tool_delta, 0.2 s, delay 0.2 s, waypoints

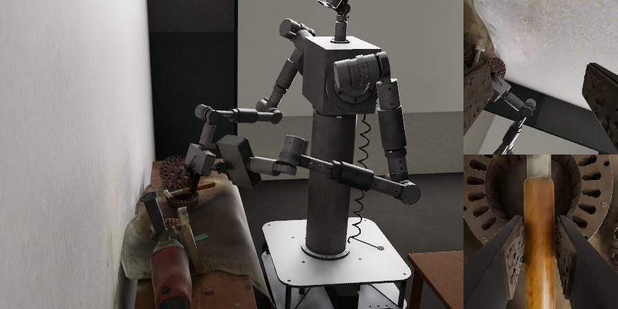R -160 838 1909, -29 94 -17, -48 1 88, 21. L -61 555 1498, -70 14 70, -31 -94 -13, 67. Camera 888, 0 34 94, 100 0 0

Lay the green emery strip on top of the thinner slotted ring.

R506499488499500500517 L499496502502501500499
